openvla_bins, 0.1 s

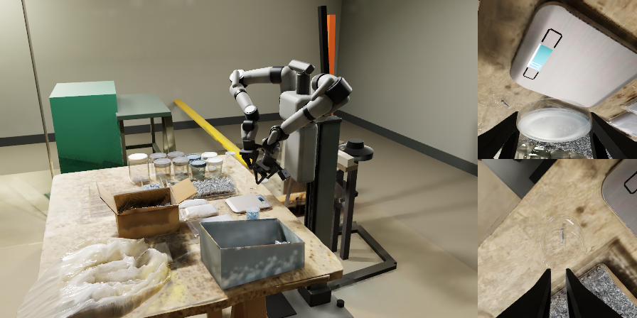R 59 35 1981, 11 93 35, -41 36 -84, 12. L 99 90 1821, -26 81 53, -65 27 -71, 55. Camera 831, 0 -94 -34

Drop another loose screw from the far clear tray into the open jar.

126 125 131 128 128 128 51 128 128 128 128 128 128 126
